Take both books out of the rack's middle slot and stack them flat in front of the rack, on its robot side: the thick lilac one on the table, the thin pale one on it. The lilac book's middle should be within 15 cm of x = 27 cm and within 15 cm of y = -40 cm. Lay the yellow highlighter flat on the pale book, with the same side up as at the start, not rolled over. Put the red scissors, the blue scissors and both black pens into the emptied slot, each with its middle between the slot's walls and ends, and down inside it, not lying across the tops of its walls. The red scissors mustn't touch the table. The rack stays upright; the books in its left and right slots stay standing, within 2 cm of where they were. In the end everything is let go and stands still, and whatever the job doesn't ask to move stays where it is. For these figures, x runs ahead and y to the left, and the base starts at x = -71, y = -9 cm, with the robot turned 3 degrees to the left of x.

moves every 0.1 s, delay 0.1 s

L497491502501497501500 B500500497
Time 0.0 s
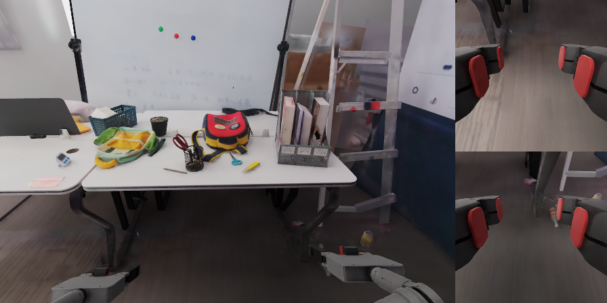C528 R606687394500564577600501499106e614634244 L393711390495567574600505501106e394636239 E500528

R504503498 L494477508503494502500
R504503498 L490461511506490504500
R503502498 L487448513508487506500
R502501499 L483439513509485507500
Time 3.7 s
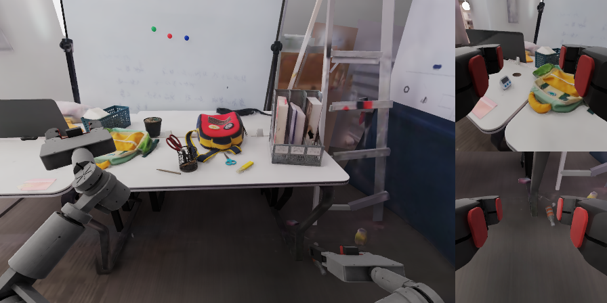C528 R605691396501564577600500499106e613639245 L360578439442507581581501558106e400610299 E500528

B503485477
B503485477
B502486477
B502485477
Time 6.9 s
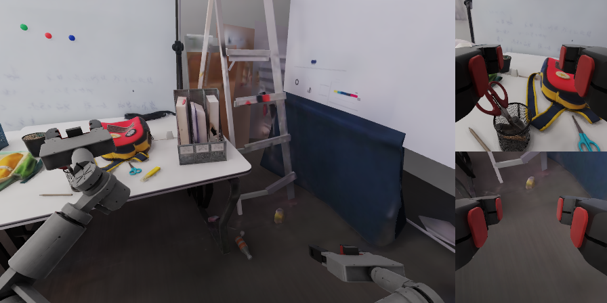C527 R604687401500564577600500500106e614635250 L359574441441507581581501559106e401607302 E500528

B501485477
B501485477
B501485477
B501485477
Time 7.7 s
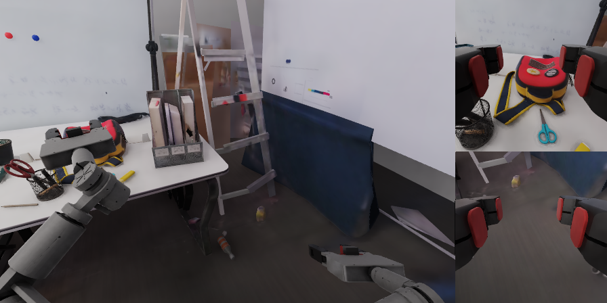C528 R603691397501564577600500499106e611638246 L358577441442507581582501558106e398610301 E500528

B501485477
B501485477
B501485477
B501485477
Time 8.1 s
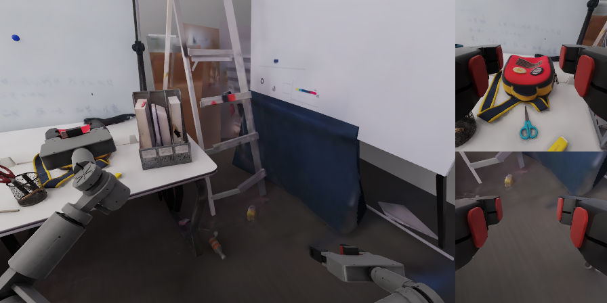C529 R600695395500564577600500500106e610642244 L354582436441507581581501559106e397614296 E500528

B501485477
B501485477
B501485478
B501485477
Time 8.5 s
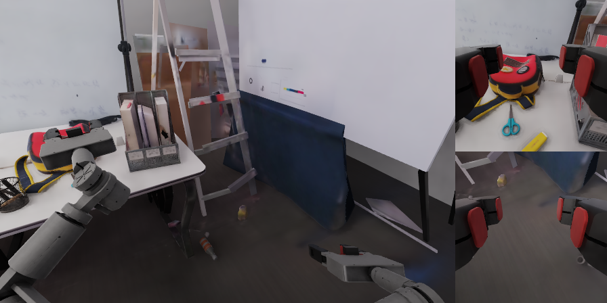C528 R605691395501564577600500498106e613638244 L360577440442507581582501558106e400610300 E500528

B501485477
B501485477
B502484477
B502484477
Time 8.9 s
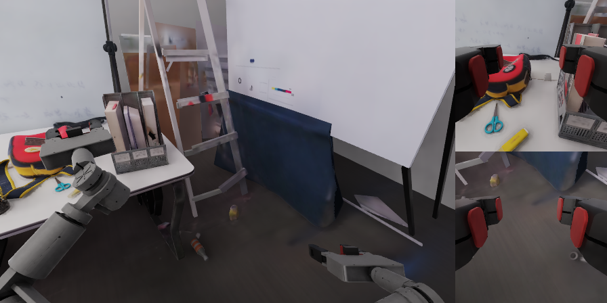C528 R606694400501564577600500499106e614641249 L361580444442507581581501558106e401613304 E500528

B502484477
B501485477
B501485477
B501485477
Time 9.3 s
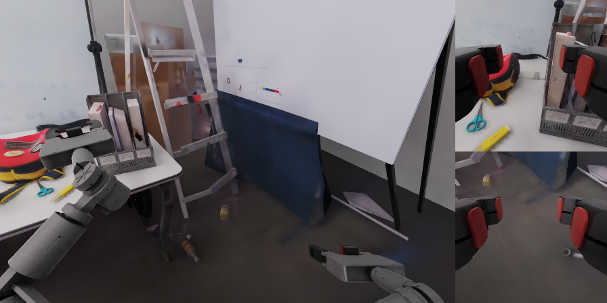C528 R601689393500564577600500499106e609637242 L355576436442507581581501558106e397608296 E500528

B501485477
B501485477
B501485477
B501485477
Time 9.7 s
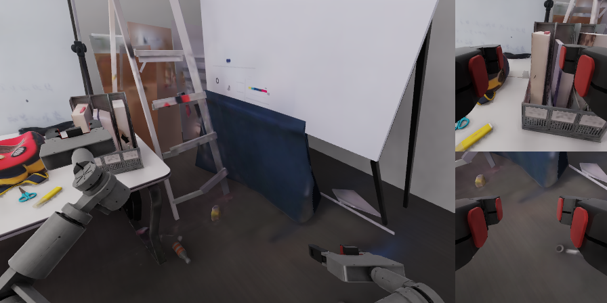C528 R603692399500564577600500499106e612639248 L358578441442507581581501558106e399611301 E500528

B502485477
B501488483
B501492489
B500495493
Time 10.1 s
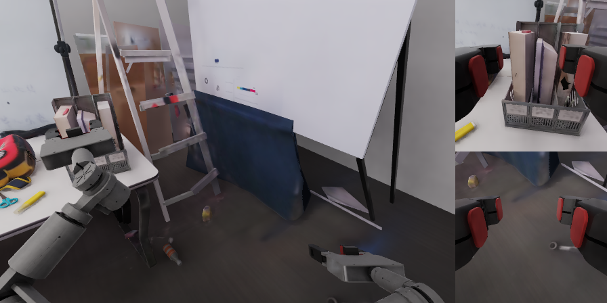C528 R603689397500564577600500499106e612637246 L358576439442507581581501558106e399609299 E500528

hold
hold
hold
hold
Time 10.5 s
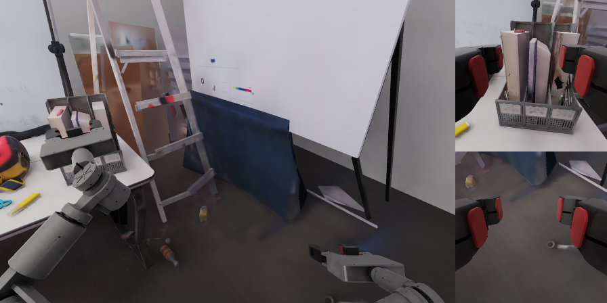C528 R601689399500564577600500500106e611637248 L356576440441507581581501559106e397609301 E503529

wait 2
E655537
E655537
E609513
E539501
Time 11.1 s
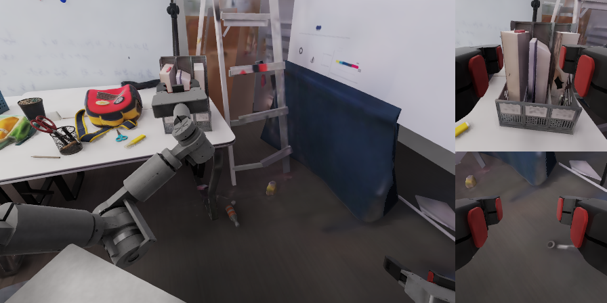C535 R652691345531564570591500459106e599639204 L445578483480507598598501520106e426610339 E524535

E506500
hold
hold
L506497506
L514494512
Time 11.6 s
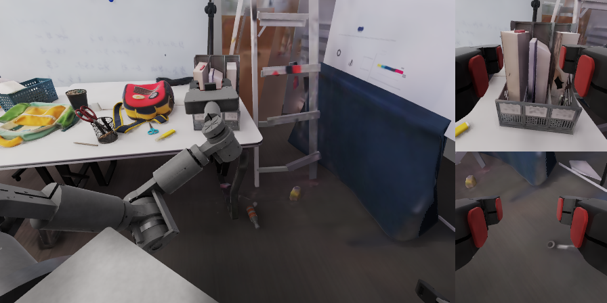C535 R670688318540564565585500448106e599636184 L482575481492507599600501508106e445606340 E531535

L517493513500499500500
L516492513
L509495508
L502497502e498494505
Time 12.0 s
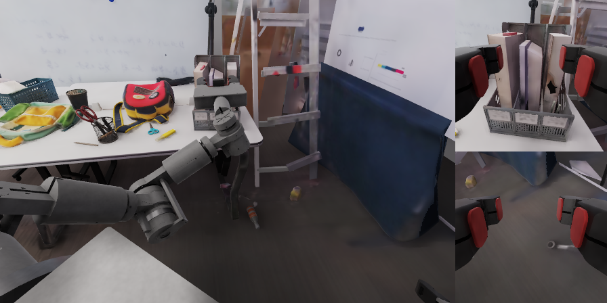C535 R670688318540564565585500448106e599636184 L489572486492507599600501508106e449600343 E531535

Le497497504
hold
hold
hold
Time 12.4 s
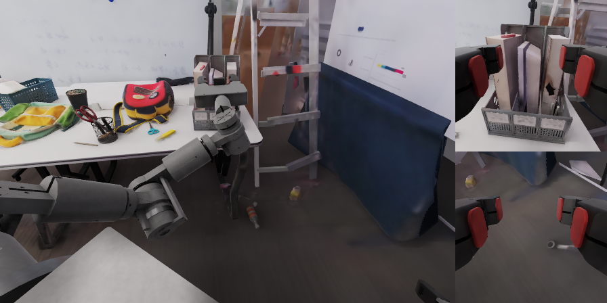C535 R670688318540564565585500448106e599636184 L489572487492507599600501508106e449598344 E531535

L497501509500497500460
L494502517500494500460
L495501520500494500500
L496499521500495500496
L498499519500497500488
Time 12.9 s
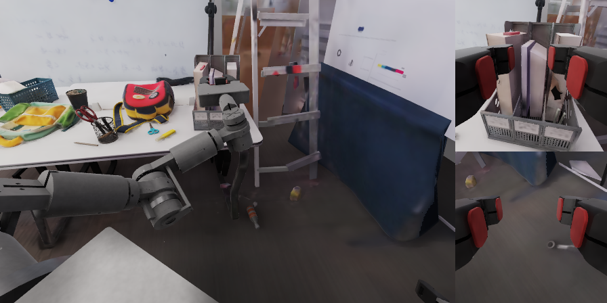C535 R670688318540564565585500448106e599636184 L486574494484508598599501516057e453590347 E531535

L499498517501499500514
L499499516501500500509e499480509
L500499516
L502500510500500500514
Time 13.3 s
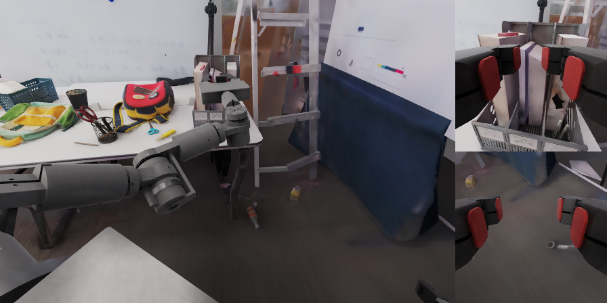C535 R670688318540564565585500448106e599636184 L486574501482507598598501518047e454582350 E531535

L505500504500500500519
L505502501
L504505500500500500512
L501511500500500500513
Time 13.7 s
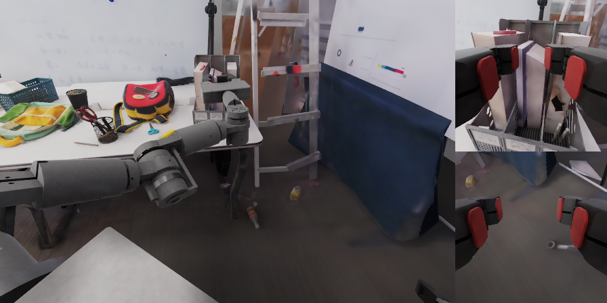C535 R670688318540564565585500448106e599636184 L487575503482507598598501518062e455577350 E531535

L500515500
L500518500500500500507
L500523500500500500511
L499522501
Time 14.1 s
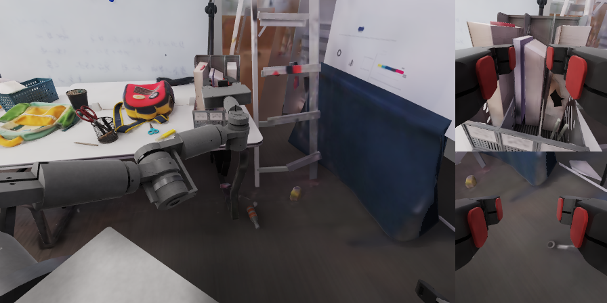C535 R670688318540564565585500448106e599636184 L488580503482506598598500518064e455579350 E531535

L500522501
L500510505500504500510
L500499510500507500500
L499497512500507500500e471515510
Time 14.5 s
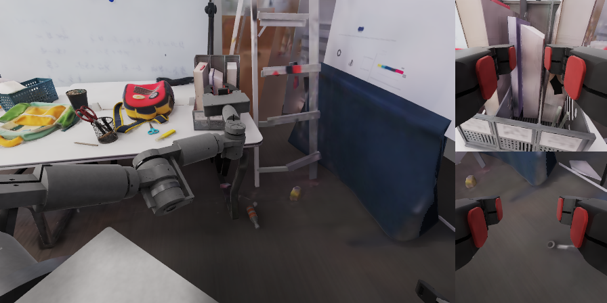C535 R670688317540564565585500448106e599636184 L489587504487506599599500513062e452583350 E531535

L497499513499507501508e472510510
L497495513500507500500
L500494512500508500506
L500497507500504500460
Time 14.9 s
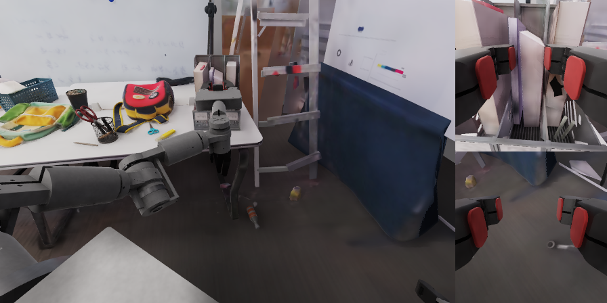C535 R670688318540564565585500448106e599636184 L488584510497506600600501502062e442588353 E531535

L499500501500501499460
L499499500500500499473
L500501500500500499495
hold
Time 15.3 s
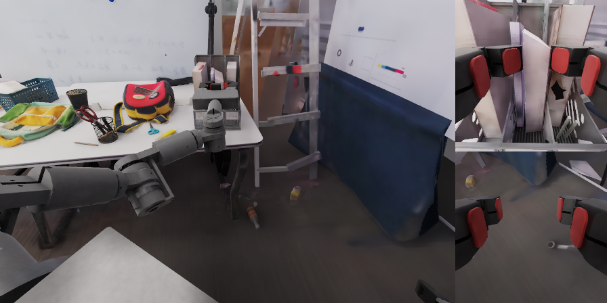C535 R670688318540564565585500448106e599636184 L488584511500506600600502500012e439590354 E531535

L500500499
L500498496
L500497495
L500496493
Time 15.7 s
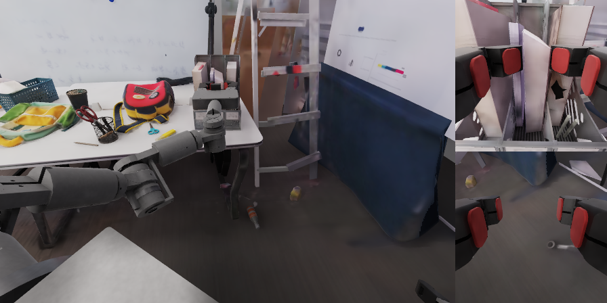C535 R670688318540564565585500448106e599636184 L488584510500507600600502500012e438590354 E531535

L500494491
L498489491499500500497
L496484492
L497481492499500500497
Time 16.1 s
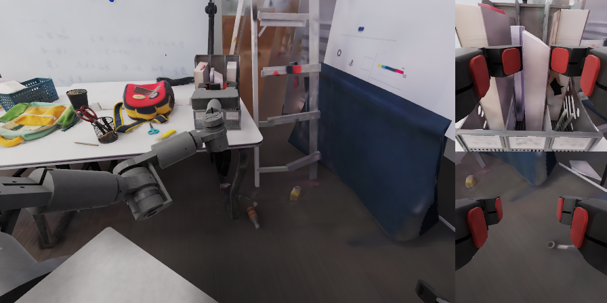C535 R670688318540564565585500448106e599636184 L488583506500509600600501500011e438592353 E531535

L497481492
L498488496
L499495499
L499498500
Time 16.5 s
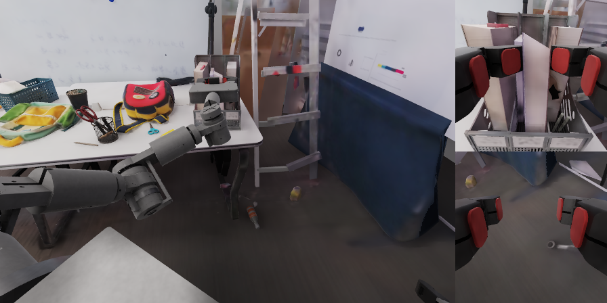C535 R670688318540564565585500448106e599636184 L487577504500510600600501500009e437592354 E531535

hold
L500498500
L500498500
hold
L500489500499500500497
L500480499
L500466498499500500497
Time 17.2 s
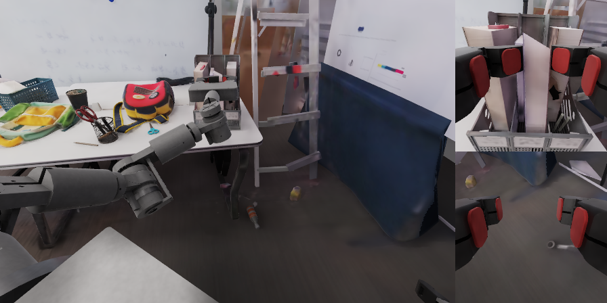C535 R670688318540564565585500448106e599636184 L486575504500511599600501500010e438590354 E531535

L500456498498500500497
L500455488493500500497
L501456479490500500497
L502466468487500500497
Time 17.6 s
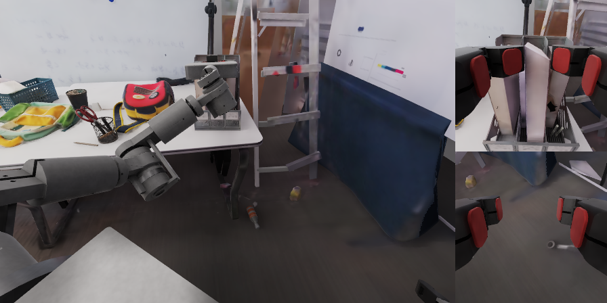C535 R670688318540564565585500448106e599636184 L486556501499516599600501501005e443577357 E531535

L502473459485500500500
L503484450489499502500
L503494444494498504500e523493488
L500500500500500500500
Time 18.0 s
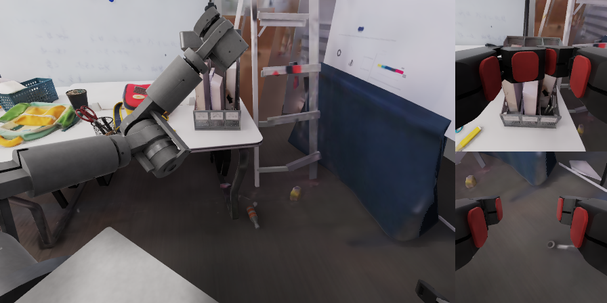C535 R670688318540564565585500448106e599636184 L486544482497532595600502502001e451561355 E531535

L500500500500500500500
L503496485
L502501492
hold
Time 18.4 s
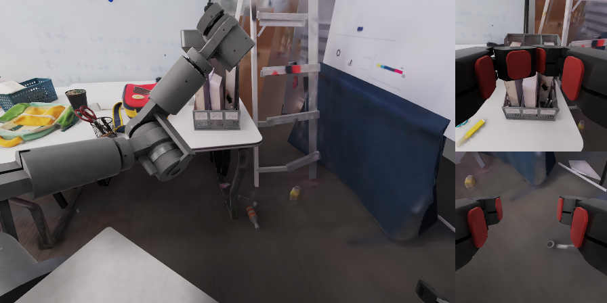C535 R670688317540564565585500448106e599636184 L487543479497532595600503502001e454561354 E531535

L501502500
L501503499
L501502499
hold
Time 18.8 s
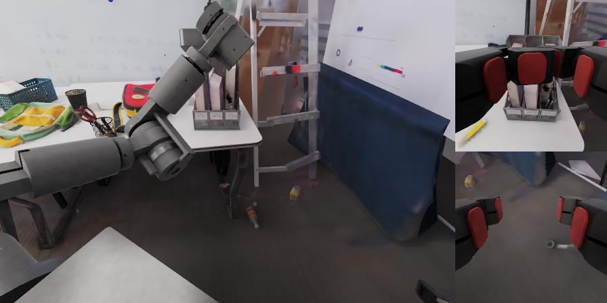C535 R670688317540564565585500448106e599636184 L487543479497532595600503502001e453561354 E531535

hold
hold
hold
hold
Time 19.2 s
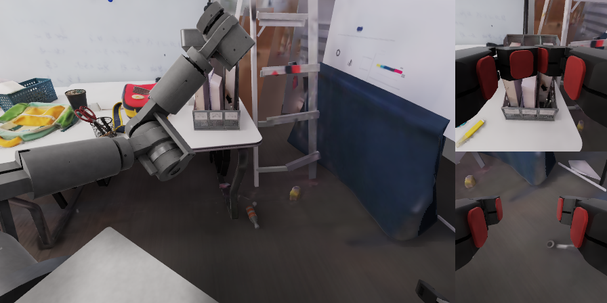C535 R670688317540564565585500448106e599636184 L487543478497532595600503502001e454561354 E531535

hold
hold
hold
hold
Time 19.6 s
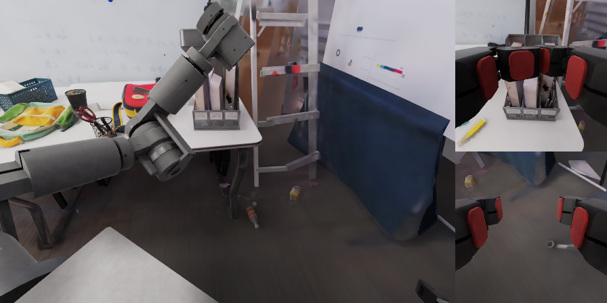C535 R670688317540564565585500448106e599636184 L486543478496532595600503503000e454561354 E531535

hold
hold
hold
hold
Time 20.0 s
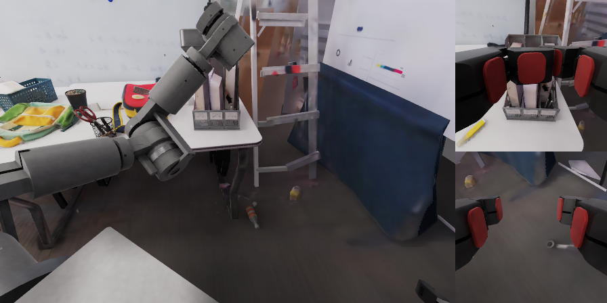C535 R670688317540564565585500448106e599636184 L487543478497532595600503502001e453561354 E531535

hold
hold
hold
hold
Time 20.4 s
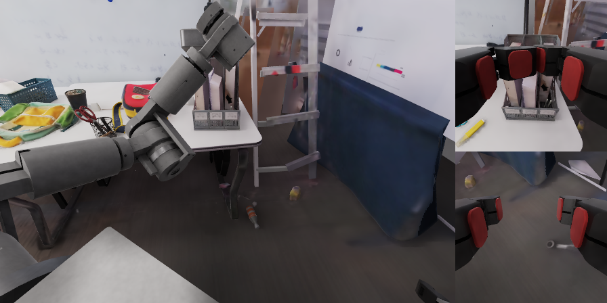C535 R670688317540564565585500448106e599636184 L487543478496532595600503503001e454561354 E531535

hold
hold
hold
hold
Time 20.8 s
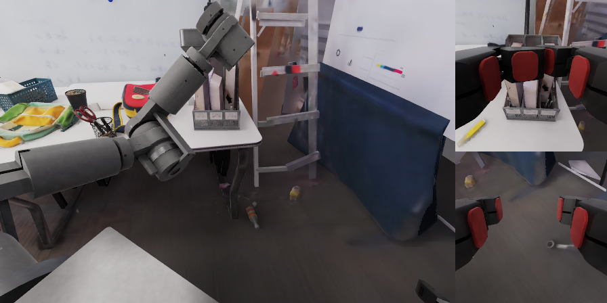C535 R670688317540564565585500448106e599636184 L487543479497532595600503502000e453561354 E531535

hold
hold
hold
hold
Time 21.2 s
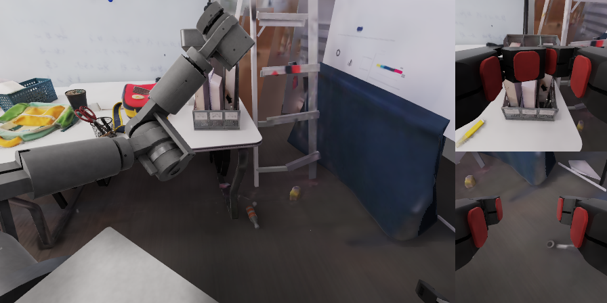C535 R670688317540564565585500448106e599636184 L487543478497532595600503502001e454561354 E531535

hold
hold
hold
hold
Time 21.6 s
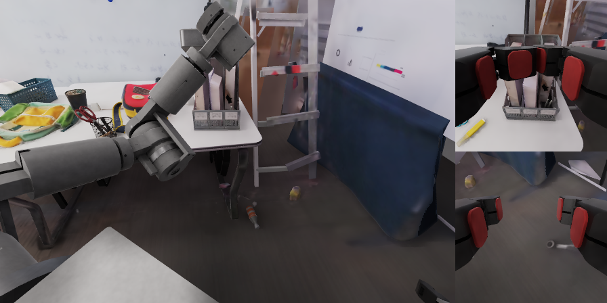C535 R670688317540564565585500448106e599636184 L486543478496532595600503503001e454561354 E531535

hold
hold
hold
hold
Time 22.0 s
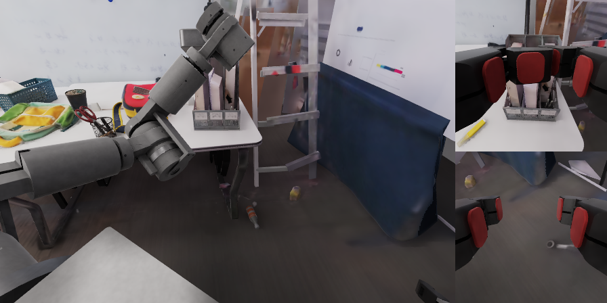C535 R670688317540564565585500448106e599636184 L487543478497532595600503502001e453561354 E531535

hold
hold
hold
hold
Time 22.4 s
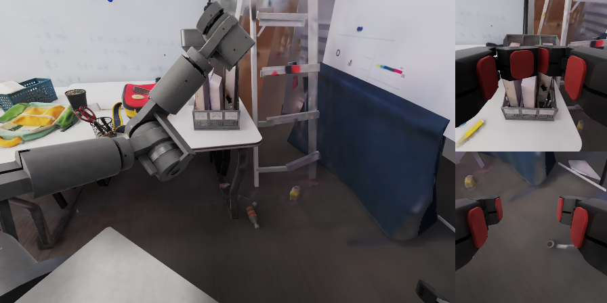C535 R670688317540564565585500448106e599636184 L487543478497532595600503502001e454561354 E531535

hold
hold
hold
hold
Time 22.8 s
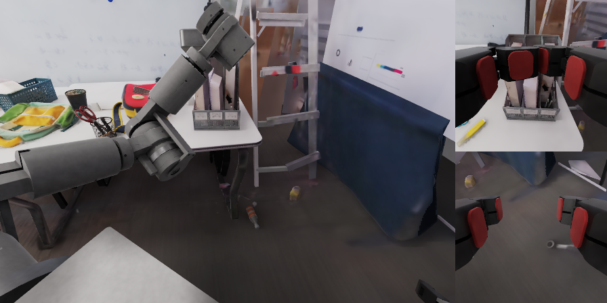C535 R670688317540564565585500448106e599636184 L486543478496532595600503503001e454561354 E531535

hold
hold
hold
hold
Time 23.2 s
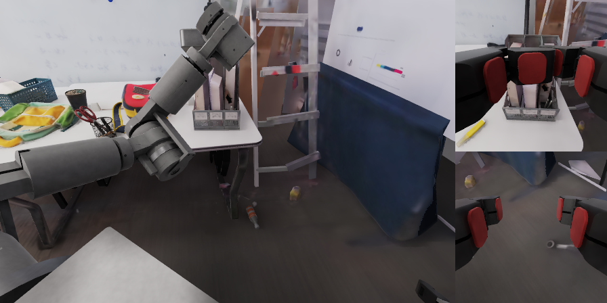C535 R670688317540564565585500448106e599636184 L487543478497532595600503502001e454561354 E531535

hold
hold
hold
hold
